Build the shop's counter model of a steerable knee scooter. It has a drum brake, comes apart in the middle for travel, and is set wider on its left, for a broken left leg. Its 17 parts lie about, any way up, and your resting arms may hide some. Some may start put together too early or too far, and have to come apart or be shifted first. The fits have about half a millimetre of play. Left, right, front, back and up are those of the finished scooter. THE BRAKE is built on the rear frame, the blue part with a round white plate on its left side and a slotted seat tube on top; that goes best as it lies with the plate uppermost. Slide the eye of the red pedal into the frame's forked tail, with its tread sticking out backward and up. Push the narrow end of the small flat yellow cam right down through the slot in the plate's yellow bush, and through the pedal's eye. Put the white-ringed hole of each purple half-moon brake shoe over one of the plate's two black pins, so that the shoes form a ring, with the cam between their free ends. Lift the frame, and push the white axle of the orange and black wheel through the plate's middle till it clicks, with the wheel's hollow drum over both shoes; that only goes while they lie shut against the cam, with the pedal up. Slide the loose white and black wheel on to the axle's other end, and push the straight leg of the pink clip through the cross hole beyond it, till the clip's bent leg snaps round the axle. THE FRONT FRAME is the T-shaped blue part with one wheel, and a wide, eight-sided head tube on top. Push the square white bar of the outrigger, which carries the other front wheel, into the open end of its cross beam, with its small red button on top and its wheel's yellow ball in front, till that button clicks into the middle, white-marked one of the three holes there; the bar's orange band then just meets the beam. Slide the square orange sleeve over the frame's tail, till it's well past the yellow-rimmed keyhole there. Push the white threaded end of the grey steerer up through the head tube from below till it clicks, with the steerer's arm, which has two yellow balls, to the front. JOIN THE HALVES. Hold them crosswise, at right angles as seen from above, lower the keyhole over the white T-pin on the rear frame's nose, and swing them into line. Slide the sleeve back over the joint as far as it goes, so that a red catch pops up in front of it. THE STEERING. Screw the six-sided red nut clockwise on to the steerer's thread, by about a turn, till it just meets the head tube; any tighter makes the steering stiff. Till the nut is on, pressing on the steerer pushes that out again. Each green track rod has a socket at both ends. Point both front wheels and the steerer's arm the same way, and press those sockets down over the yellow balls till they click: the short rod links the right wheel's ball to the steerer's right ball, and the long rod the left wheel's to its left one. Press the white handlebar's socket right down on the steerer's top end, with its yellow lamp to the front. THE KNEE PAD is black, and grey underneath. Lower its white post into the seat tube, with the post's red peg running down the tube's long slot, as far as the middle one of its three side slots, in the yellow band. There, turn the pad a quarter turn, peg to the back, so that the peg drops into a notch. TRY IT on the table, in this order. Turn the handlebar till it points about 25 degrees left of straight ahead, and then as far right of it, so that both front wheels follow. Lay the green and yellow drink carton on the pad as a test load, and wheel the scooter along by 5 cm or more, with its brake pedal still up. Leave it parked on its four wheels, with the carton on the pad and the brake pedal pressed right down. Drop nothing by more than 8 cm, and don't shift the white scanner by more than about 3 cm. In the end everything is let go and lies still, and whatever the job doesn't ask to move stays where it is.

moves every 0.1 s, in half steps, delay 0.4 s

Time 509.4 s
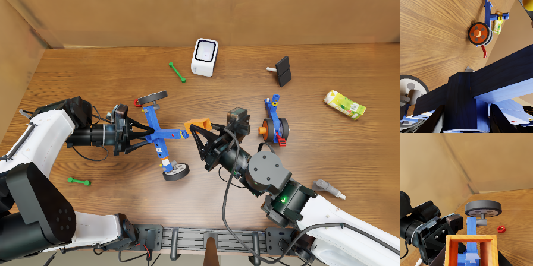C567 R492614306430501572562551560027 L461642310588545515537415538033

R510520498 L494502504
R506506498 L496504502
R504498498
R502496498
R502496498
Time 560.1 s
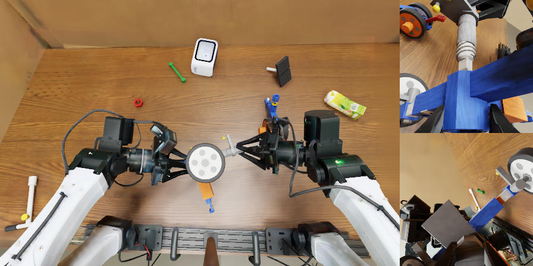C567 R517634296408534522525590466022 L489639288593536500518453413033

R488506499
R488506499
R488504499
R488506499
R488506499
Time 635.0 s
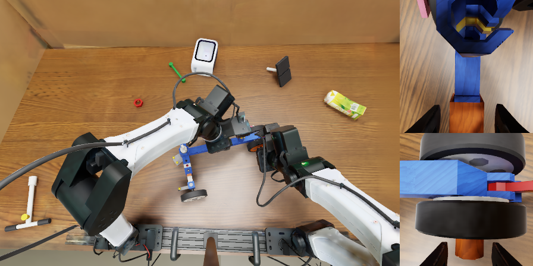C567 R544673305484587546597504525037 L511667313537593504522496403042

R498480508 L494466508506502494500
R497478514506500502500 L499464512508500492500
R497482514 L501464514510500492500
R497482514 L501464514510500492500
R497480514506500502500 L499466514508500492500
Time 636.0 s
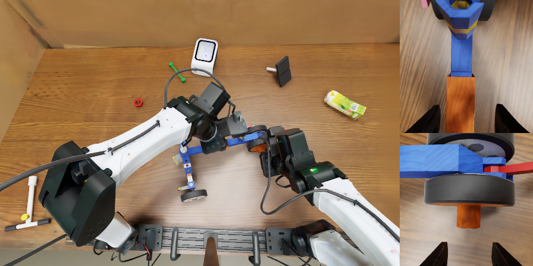C567 R545670303484587547597504525037 L508661312537593506522497403042

hold
L488500509498490500526
L473500519494480500526
L440498541490456502513
L415496554484436507500
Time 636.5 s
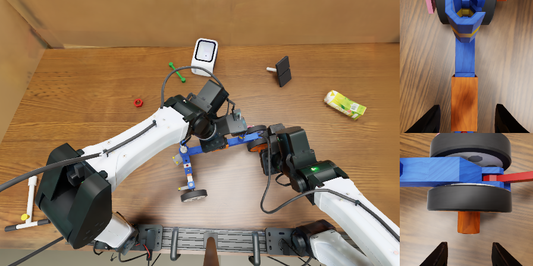C567 R544669304484586548597504524037 L509660313538592506521498402042

L397492567482422507500
L390492575482414509500
L386494580481410511500
L384500578479408511500
L384518578477408513500
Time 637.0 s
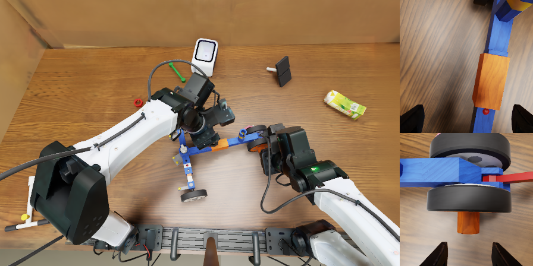C567 R545669304484586548597504524037 L497659320535593509546491412068

L381536574473408513500
L379550572471406515500
L379556572471406513500
L379562572471406513500
L379566570473406515500
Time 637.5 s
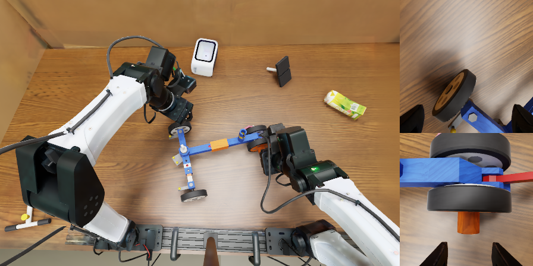C567 R544669304484586548597504524037 L473655336524596516587486452068

L379568570473406515500
L379568568473406515500
L389574561475412515500
L398582553475420513500
L429580529481442511500
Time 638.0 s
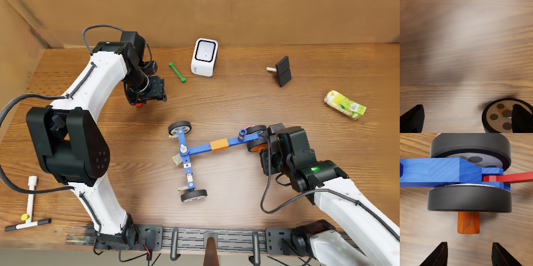C567 R544669304484586548597504524037 L450661352512599511599487510068

L455576514485460511500
L478556499488478509500
L488542499490486508500
L490536494490492508500
L490536494490494508500
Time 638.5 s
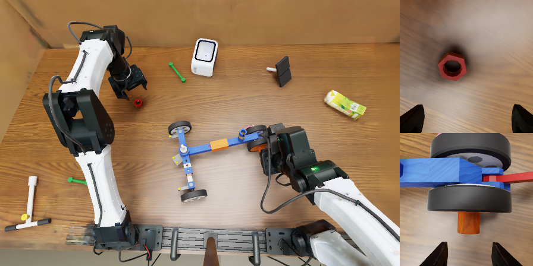C567 R544669304484586548597504524037 L433670363505600503585494553068

L490540490488496509500
L491542488488496507500
L493536488490496506500
L496522490494498504500
L498510494
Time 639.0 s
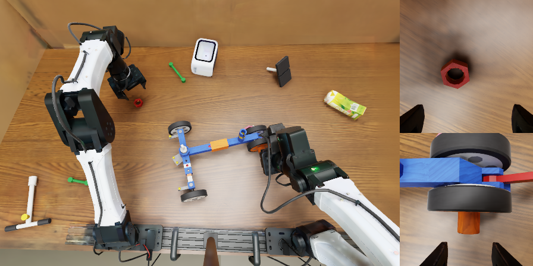C567 R544669304484586548597504524037 L433671364504600504583494556068

L500508494
L502508494
L502508494
hold
hold
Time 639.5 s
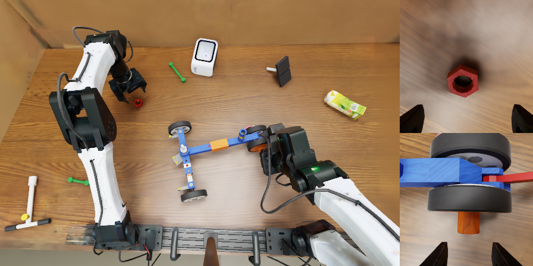C567 R544669304484586548597504524037 L432674363501600501582499558068

L500496502
hold
L502496502
L502496502
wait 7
L498504502502492500490
L496510502502484500490
L498518500502482502495
L498522494500484500500
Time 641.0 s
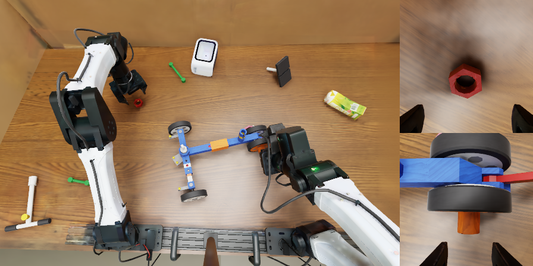C567 R544669304484586548597504524037 L432676362501600499582499558068

L498520492500486502500
L498514492500488502500
L498512494500490502500
L496510496500494502500
L496504496
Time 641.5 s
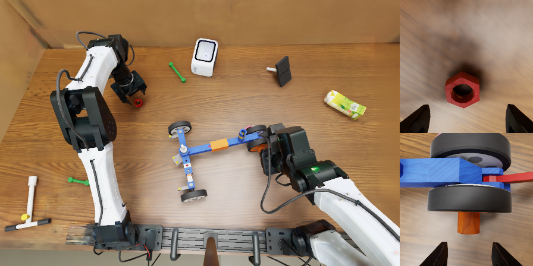C567 R544669304484586548597504524037 L432679363501600501578498563059

L498502494
L498502494
L498502494
L496500496
L496500496
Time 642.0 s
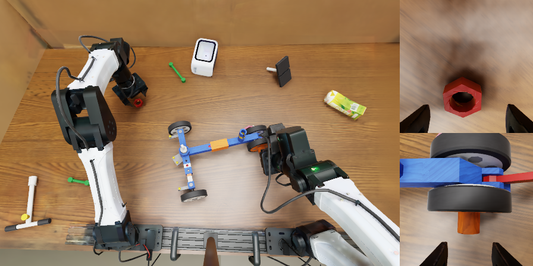C567 R544669304484586548597504524037 L432681363501600501576498565059

L496498496
L498498498
L498494500
L498492502
L498492502
L500492502
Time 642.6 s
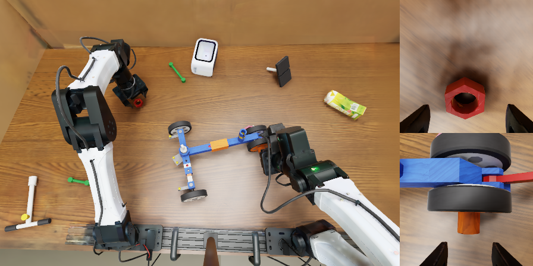C567 R544669304484586548597504524037 L432683362501600500575500566059

L500492502
L500492502
L500492502
L500492502
L500492502
L500494502
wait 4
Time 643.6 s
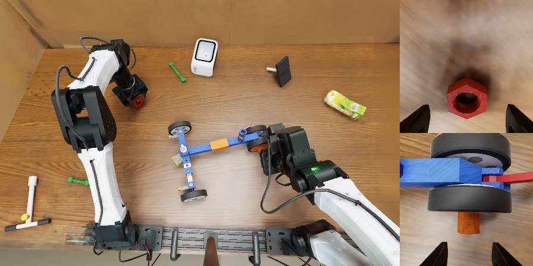C567 R544669304484586548597504524037 L431682362500600501575499566059

L500508500
L500514500
L500518500
L500520498
L500524498
L500530494
L500526492
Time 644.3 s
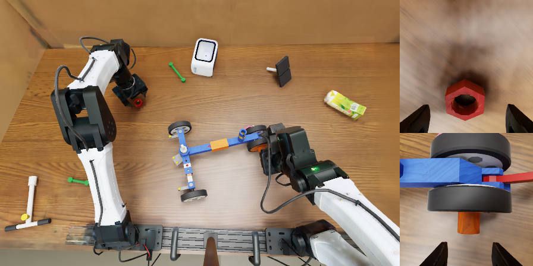C567 R544669304484586548597504524037 L431682363500600502575499566059

L500522492
L500516494
L500516496
L500516496
L500516496496500500460
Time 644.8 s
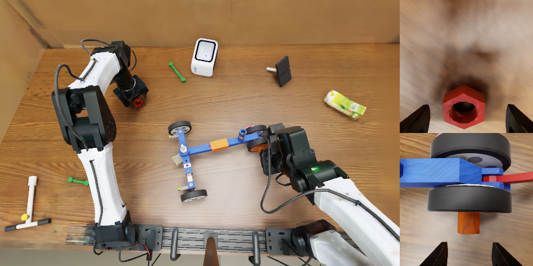C567 R544669304484586548597504524037 L431684363500600502575498566059

L500516496496500500460
L500516496496500500475
L500516496498500500482
L500514496498500500482
L500514494496500498482
L500514494
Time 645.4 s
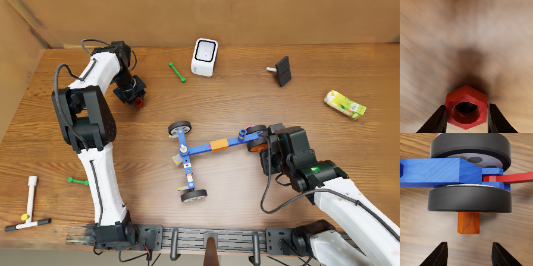C567 R544669304484586548597504524037 L431684363500600503575498566031

L500514496
L500514496
L500514496
L500514496
L500514496
L500514496
L500512496
L504498492
L506484490
L525456469498498498490
L544430450498496498490
L555418437500494498490
L566406447508494498490
L568396457514494497490
L551404476518492497490
L551410474516492495490
